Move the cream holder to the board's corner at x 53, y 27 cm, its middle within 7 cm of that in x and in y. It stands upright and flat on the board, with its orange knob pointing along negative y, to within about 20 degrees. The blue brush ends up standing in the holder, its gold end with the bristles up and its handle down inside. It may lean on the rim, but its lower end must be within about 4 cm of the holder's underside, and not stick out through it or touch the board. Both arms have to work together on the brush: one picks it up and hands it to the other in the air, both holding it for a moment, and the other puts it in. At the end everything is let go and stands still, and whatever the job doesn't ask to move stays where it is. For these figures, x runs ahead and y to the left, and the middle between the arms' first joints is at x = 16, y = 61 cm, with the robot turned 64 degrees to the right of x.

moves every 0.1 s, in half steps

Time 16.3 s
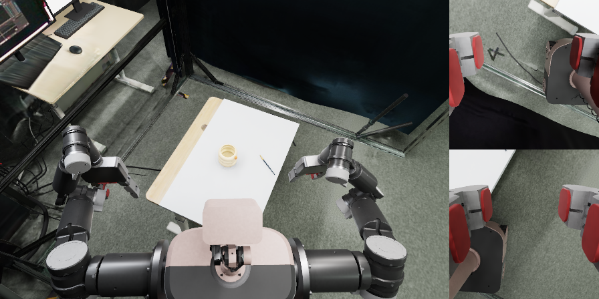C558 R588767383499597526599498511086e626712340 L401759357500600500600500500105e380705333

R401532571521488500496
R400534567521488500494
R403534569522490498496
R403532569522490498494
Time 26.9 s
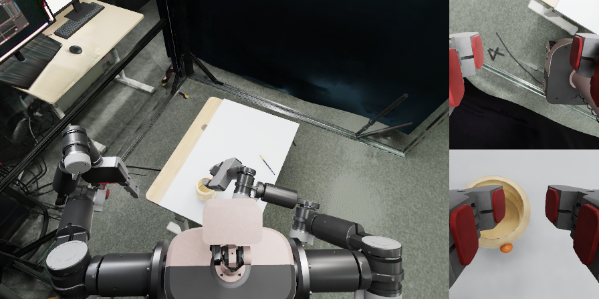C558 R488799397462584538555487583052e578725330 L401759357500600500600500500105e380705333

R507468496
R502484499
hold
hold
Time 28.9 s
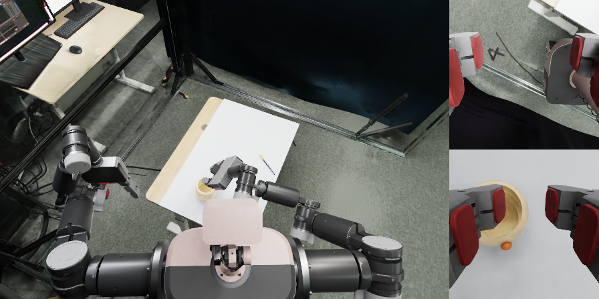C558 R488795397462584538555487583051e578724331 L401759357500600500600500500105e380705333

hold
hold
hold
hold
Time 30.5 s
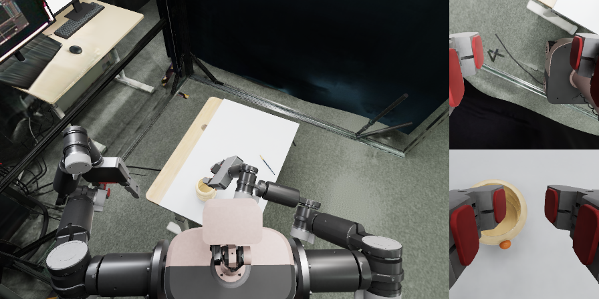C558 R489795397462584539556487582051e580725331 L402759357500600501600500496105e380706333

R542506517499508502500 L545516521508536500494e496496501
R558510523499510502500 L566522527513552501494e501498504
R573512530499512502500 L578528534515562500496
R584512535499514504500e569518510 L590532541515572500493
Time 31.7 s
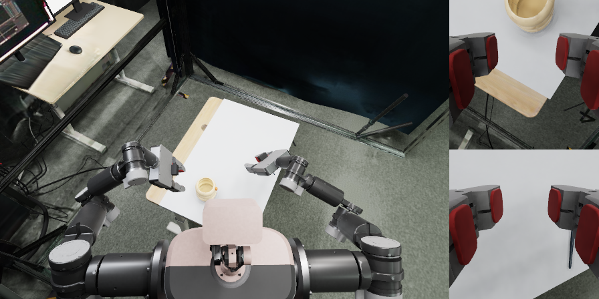C558 R544802420468582547579496561057e619732331 L460778384525595521494523403069e394715336

R596514540497514505500 L592534541516572500487
R591514537497514505500 L593534543516572500494
R574522534499512502500e548478501 L588534542515570500500e560494513
R559530527501510502500e542476503 L582532540515564500494e572488511
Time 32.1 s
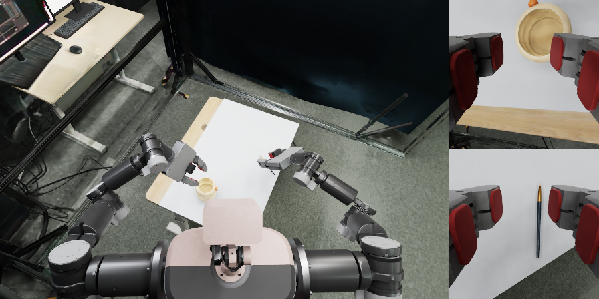C558 R561806428469581549585500553059e628730330 L479786394535592516444534425057e402714338

R541538520500506500500 L565540525508540500494
R520544511 L533552516504516501500
R502534506 L518542505502508499500
R499522502 L506528500
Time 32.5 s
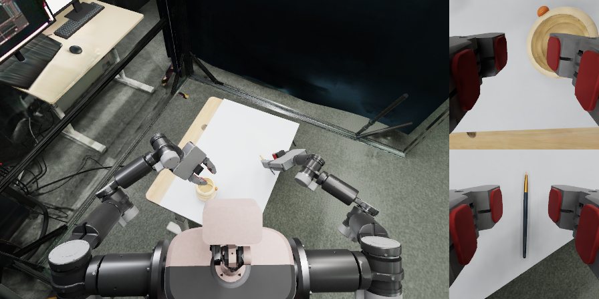C558 R565813430471582549586500552059e629730330 L487794396538591513435537434052e409715338

R498510501e505492505 L504512501
Re510488506 Le509508495
Le509508495
hold
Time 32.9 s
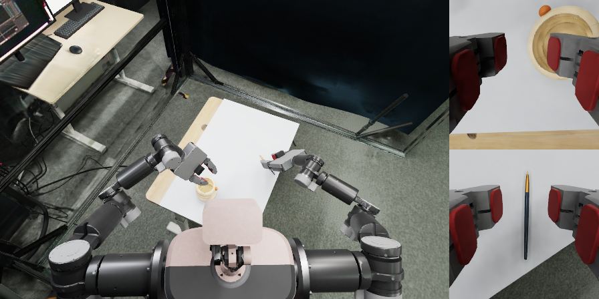C558 R565814431470582550586500552059e630729330 L488795397538591514435537434052e411716338

hold
hold
hold
hold
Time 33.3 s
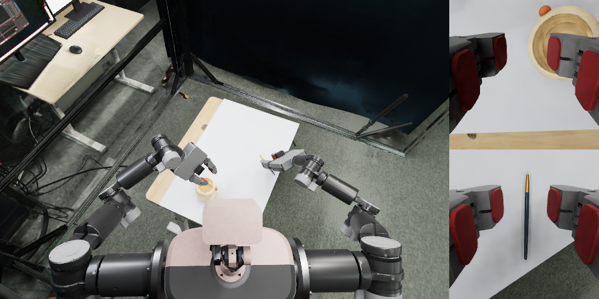C558 R565814431470582550586500552058e630729330 L488795397538591514435537434052e411716338

hold
hold
hold
hold
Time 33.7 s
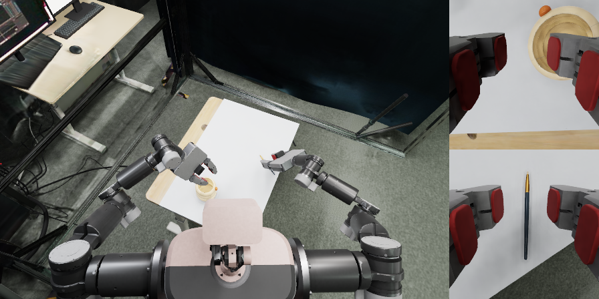C558 R564814431470582550586500552057e630729330 L488795397538591514435537434052e411716338

hold
hold
hold
hold
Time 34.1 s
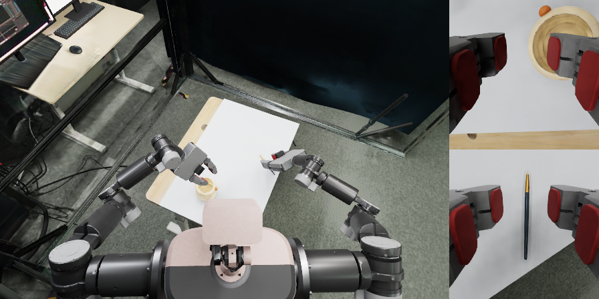C558 R565814431470582550586500552057e630729331 L488795397538591514435537434052e411716338

hold
hold
hold
hold
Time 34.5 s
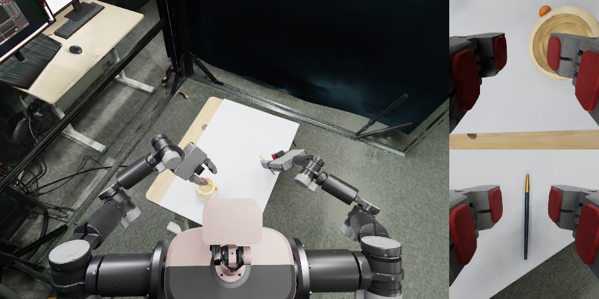C558 R565814431470582549586500552058e630729331 L488795397538591514435537434052e411716338

hold
hold
hold
hold
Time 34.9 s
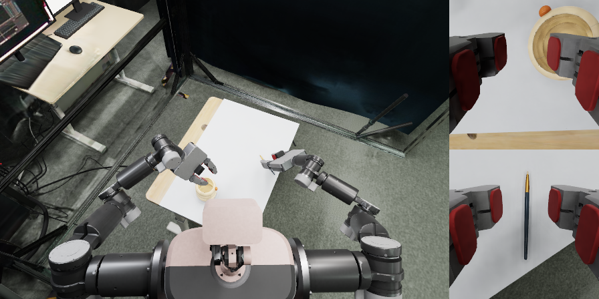C558 R565814431470582549586500552059e630729331 L488795397538591514435537434052e411716338

hold
hold
hold
hold
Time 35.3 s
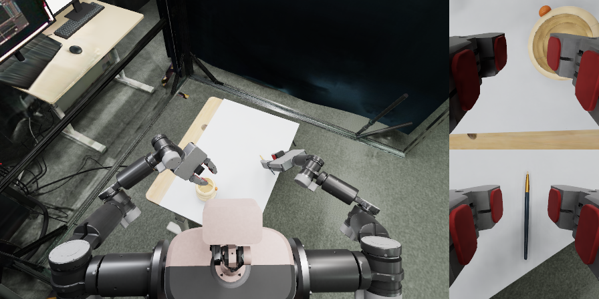C558 R565814431470582549586500552059e630729331 L488795397538591514435537434052e411716338

hold
R501504502500500500495 L502514501
R499508502500502500494 L507530502
R499512502 L511542503
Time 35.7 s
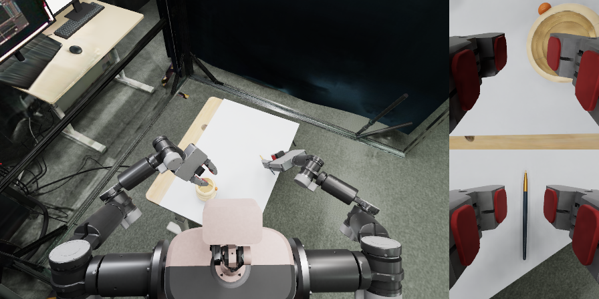C558 R565815431471582550586500551049e630729331 L488798397538591514435537434053e412717337

R497510503 L511550503
R499510504 L509544502
R499510504 L506536500e523516492
R499510502e502492506 L504526501e521514492
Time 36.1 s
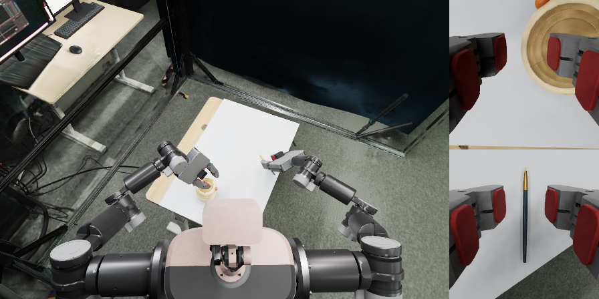C558 R564817432471582550586500551051e628729331 L490809397538592513434537434053e415721336

R499512502e502492506 L504518499
R501510504500498500496 L502508499498498501485
R501510504 L500502500498498501485
R499512504 L500498500500500500489
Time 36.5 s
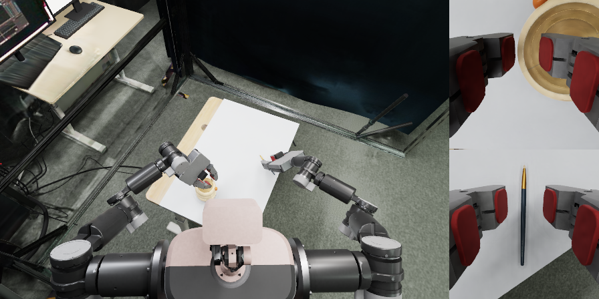C558 R565820432471582549586500551047e628728332 L490810397537592513435536433034e417721335

R499512502 L500498500500500500493
R500510500 L500500500500500500496
R500508500 L500500500500500500491
R500508500 L500498500500500500494
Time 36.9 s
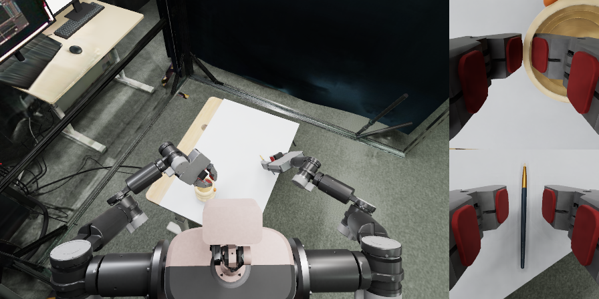C558 R565822433471582549586500551046e627729332 L491810398538592513435536433015e417721335

R498508501 L500500500500500500493
R498508501
R500508500
R500506500 L498492499
